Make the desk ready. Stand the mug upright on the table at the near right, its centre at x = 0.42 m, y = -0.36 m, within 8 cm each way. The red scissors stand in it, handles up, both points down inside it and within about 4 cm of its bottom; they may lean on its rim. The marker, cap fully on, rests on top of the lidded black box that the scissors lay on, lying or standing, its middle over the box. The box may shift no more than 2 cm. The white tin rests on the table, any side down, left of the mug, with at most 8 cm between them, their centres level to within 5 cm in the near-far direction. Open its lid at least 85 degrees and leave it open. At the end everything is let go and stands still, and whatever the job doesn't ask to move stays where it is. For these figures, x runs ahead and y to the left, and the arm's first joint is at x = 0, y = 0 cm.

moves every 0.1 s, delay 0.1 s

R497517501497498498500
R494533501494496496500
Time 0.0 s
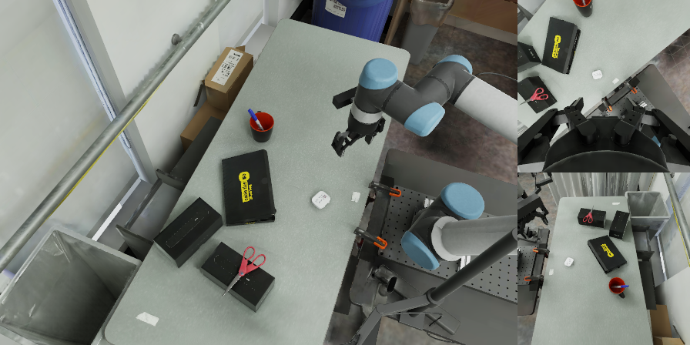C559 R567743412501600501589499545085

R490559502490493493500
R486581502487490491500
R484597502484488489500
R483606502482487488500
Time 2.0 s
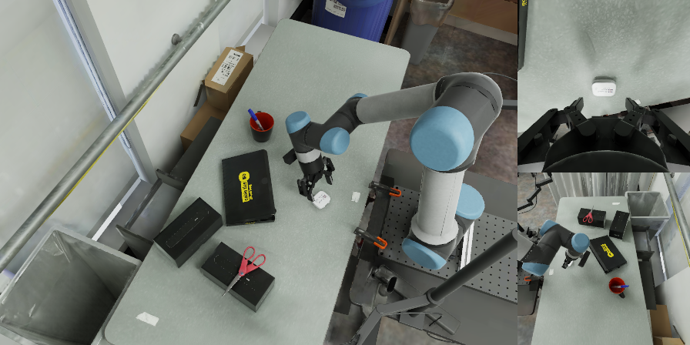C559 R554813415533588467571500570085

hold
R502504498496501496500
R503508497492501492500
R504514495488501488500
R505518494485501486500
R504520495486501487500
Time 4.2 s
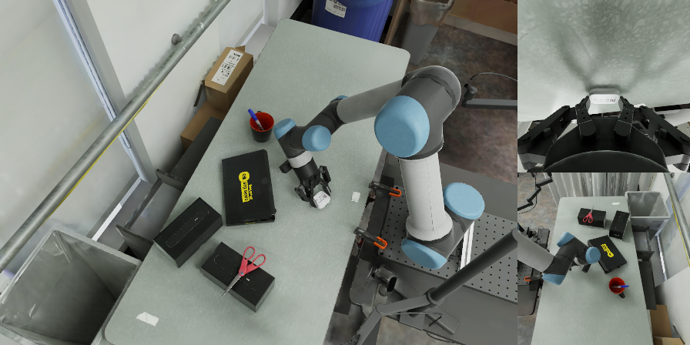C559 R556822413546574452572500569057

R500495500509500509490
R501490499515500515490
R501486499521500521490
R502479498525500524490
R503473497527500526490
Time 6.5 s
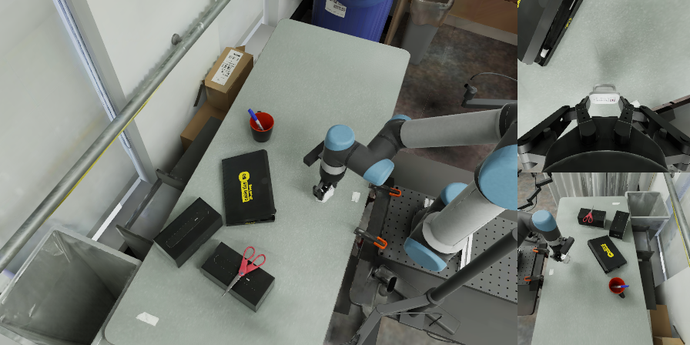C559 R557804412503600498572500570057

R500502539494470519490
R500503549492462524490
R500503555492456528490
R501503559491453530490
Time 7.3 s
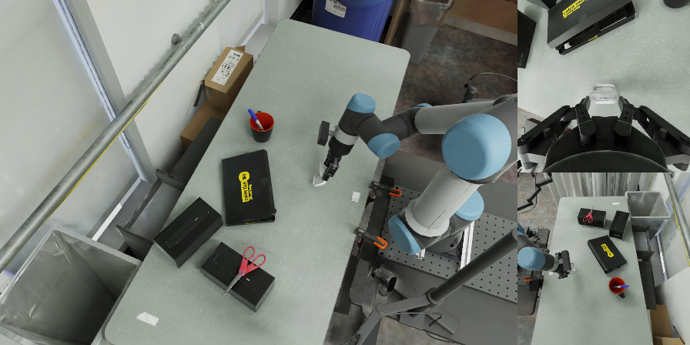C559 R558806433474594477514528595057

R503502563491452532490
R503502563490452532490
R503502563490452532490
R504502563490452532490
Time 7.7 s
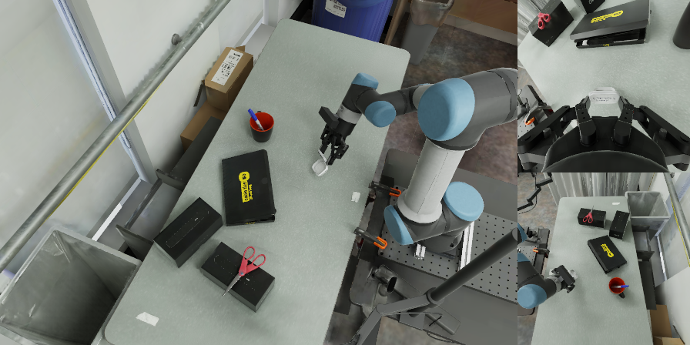C559 R558806447465583456467533589057

R504502563490452532490
R504502562490452532490
R505503562490452532490
R505504562490451532490
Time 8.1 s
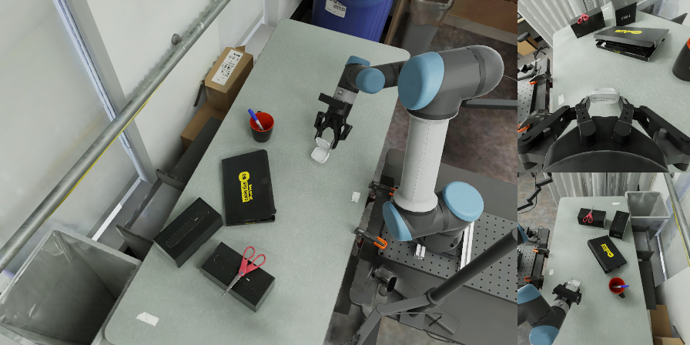C559 R559807462467569436428525564057

R505511556490456529490
R505518551491460526490
R503524537493471519490
R502528525495480513490
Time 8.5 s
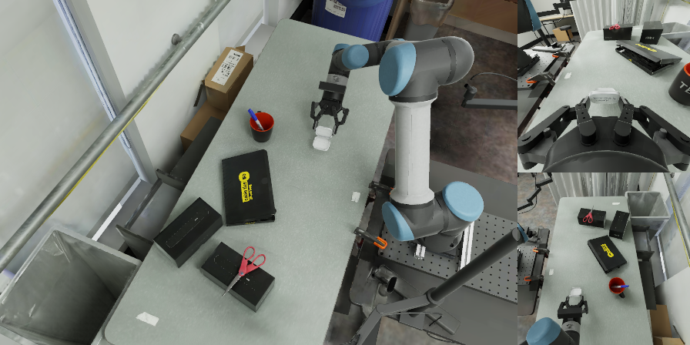C559 R561809476479557421405508531057

R501526515497488508490
R501523508498494505490
R501518504499497503490
R500514502
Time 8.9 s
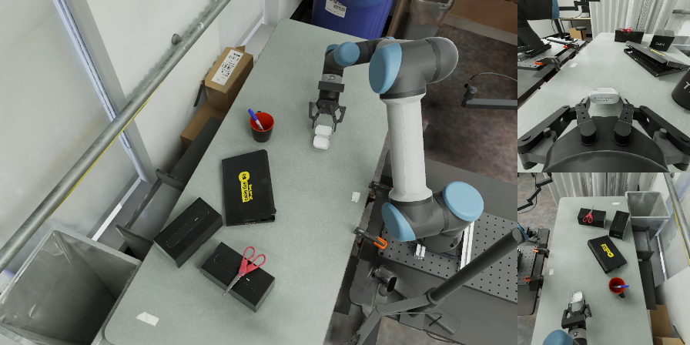C559 R561814480485553417402501519057

R500510502500499501519
R500507502500499501519
R500505501500499500519
R500504501500499500519
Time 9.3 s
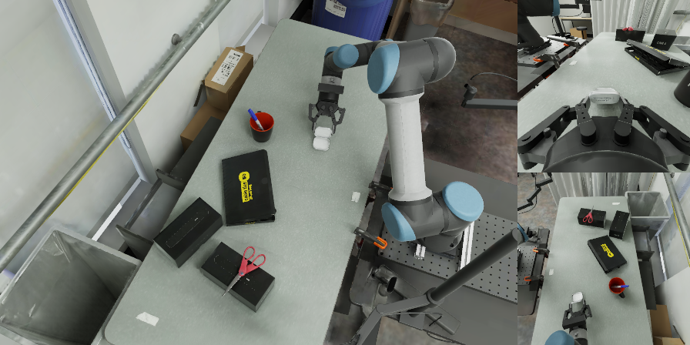C559 R561817481485553417402500518059

R500503501500500500516
R500502501
hold
hold
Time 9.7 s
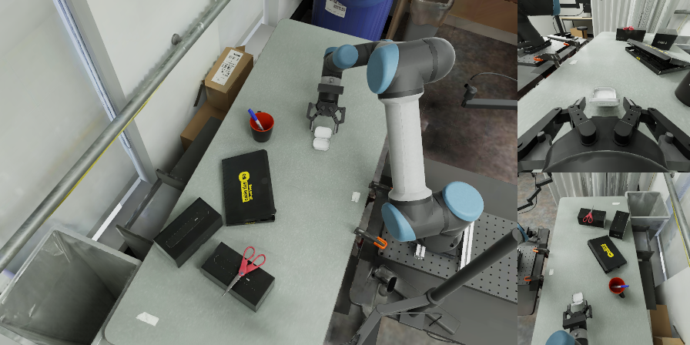C559 R561817481485553416402500518076

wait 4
R501488502
R501476503
R492459505507499500500
R482444506514498500500
R467443505526496500500
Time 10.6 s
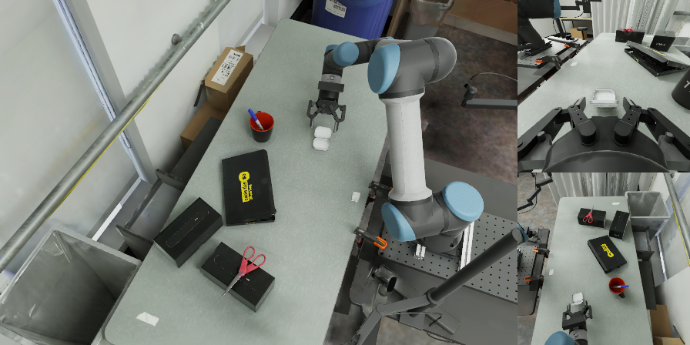C559 R561813481485554417402500518076

R453445504535495499500
R443452502542494499500
R436457500546494499500
R430463500549494499460
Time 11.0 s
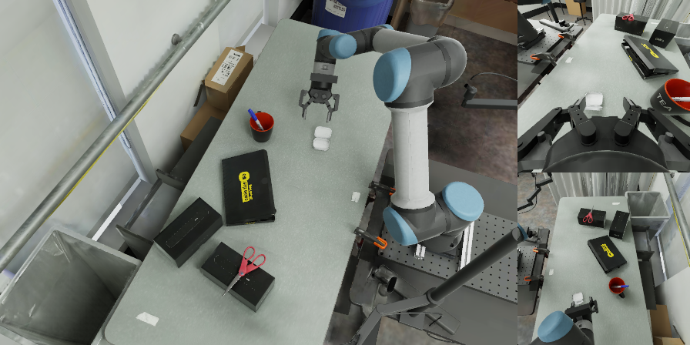C559 R549800483489576436401497513076

R426468500550494499460
R422476500549494499460
R420482501547494499490
R428488501540495500465
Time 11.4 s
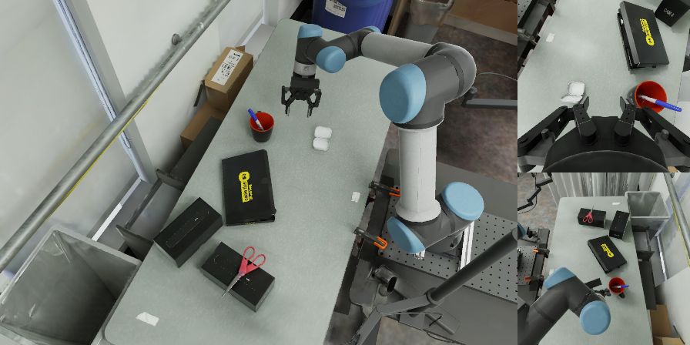C559 R531794484494596472400495505048

R437493500533496500480
R456495499523498500492
R472497499514499500492
R485499498507500500500
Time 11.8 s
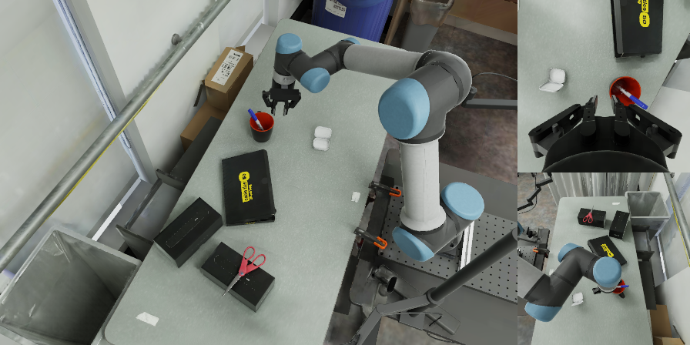C559 R518792485494600495400495501029

R493500498503500500500
R497501498
R499501498
R500501498
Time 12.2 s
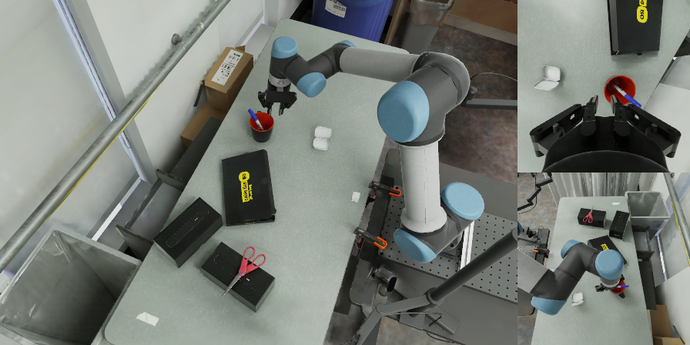C559 R516792485494600500400494500027

hold
hold
hold
hold
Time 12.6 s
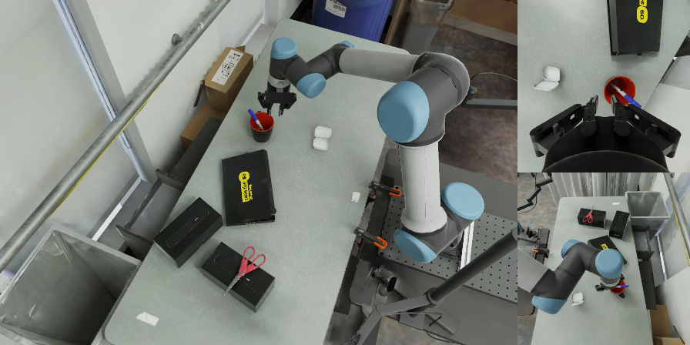C559 R516793485495600500400495500027

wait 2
R499511499
R497522498
R497534497
R497543497
R497541498
R498537498
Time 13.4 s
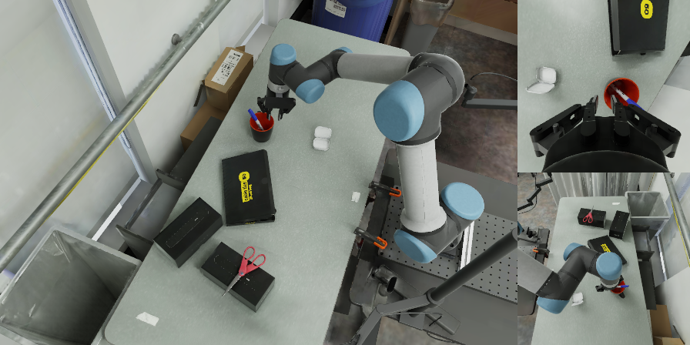C559 R515801484495600500400495500027

R499528499
R499522499
R499516499
R499512500
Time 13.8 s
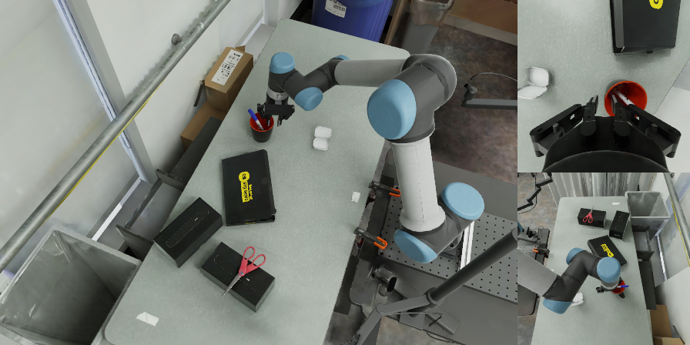C559 R515806484495600500400495500027

R499508500
R499505500
R500504500500500500472
R500503500500500500472
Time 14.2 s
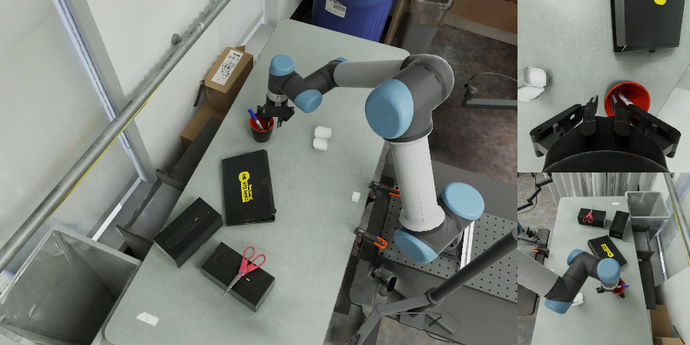C559 R515809484495600500400495500027

R500502500500500500472
hold
R500501500500500500485
R500501499500500500494
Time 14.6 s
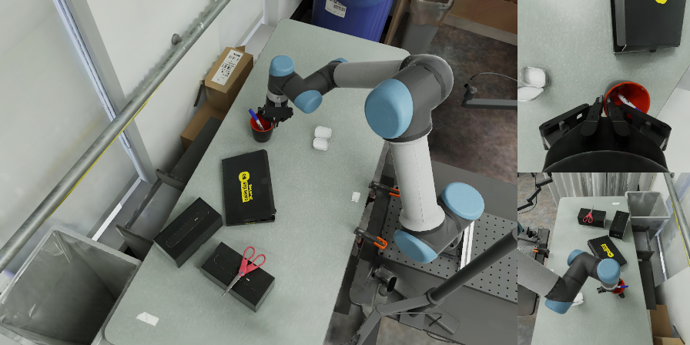C559 R515809484494600500400494500006

R500501499500500500494
R500501499500500500494
R500490499
R500479499
R500470499
R500462500
R499467501
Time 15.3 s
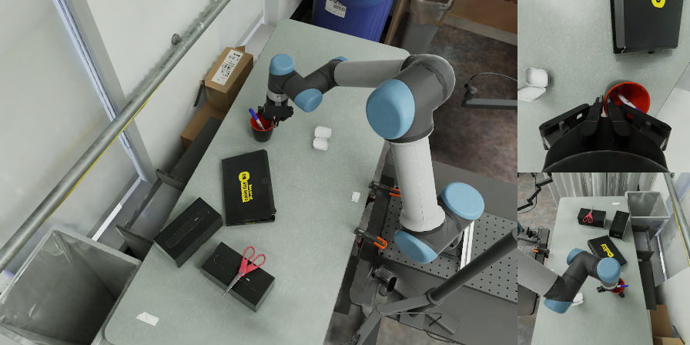C559 R515806483495600499400495500006

R499474502
R499482502
R499487502
R499490502
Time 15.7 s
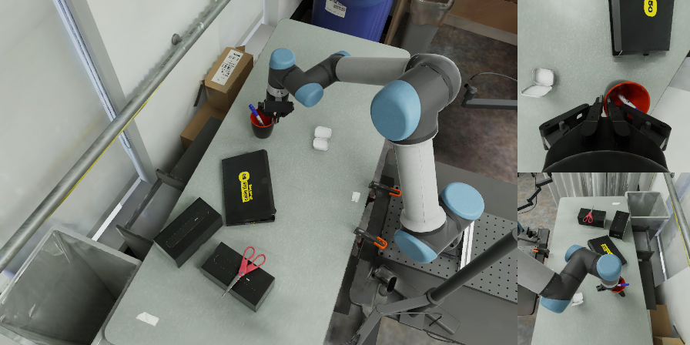C559 R515801483495600499400495500006

R499492502
R499494502
R499497501
hold
